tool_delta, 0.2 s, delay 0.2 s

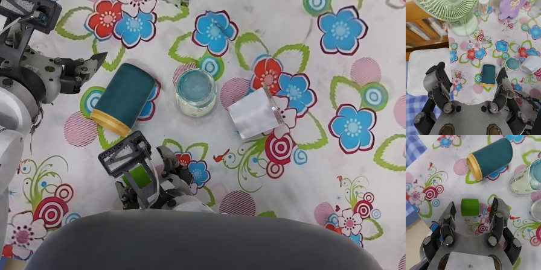R -96 955 146, -43 71 56, 82 5 57, 80. L -193 811 307, 26 61 75, 93 5 -36, 105. Camera 1025, 0 98 21, 100 0 0

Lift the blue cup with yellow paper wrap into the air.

R528523484501516501501 L488531518490495510499
